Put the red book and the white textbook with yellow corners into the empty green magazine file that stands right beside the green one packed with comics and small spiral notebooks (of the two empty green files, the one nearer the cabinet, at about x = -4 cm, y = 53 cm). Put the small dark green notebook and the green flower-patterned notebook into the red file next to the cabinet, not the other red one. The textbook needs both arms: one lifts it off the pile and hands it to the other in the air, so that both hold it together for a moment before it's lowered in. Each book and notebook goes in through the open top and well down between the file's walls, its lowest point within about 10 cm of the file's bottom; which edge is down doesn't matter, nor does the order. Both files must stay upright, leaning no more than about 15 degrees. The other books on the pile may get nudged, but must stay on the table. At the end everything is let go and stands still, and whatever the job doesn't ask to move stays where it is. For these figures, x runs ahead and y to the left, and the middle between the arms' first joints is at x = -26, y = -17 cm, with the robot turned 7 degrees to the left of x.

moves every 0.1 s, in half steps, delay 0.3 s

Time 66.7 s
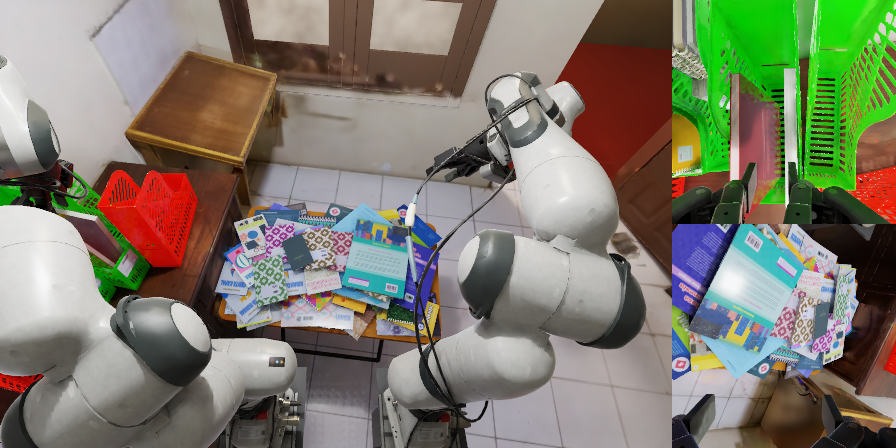C556 R568682413438579504424442472089e568605300 L348656366471596499526509596030e436608269

L594526428485532516500
L595542440482532518500
L594554449482530518500
L591564454480528519500
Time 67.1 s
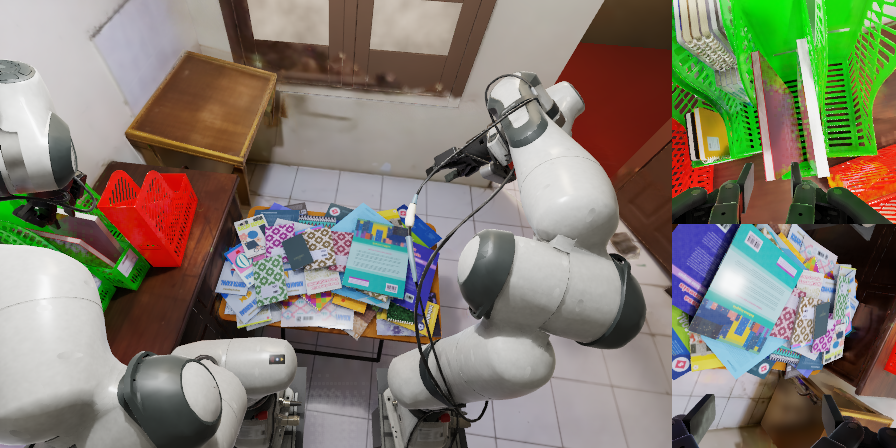C556 R568682413438579504424442472089e568605300 L359652356464593498537517591035e440612256

L586572463480526519500
L582576470480524519500
L578580475480522519500
L556562479485516514500
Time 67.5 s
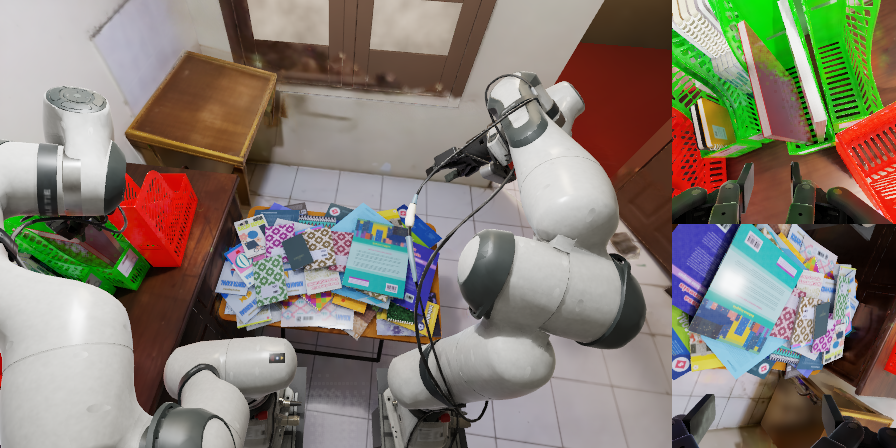C556 R568682413438579504424442472089e568605300 L370657352456590496546526585035e444617246

L552564486487514515505
L552568494489514516505
L560576501489516517500
L549564502492514514500
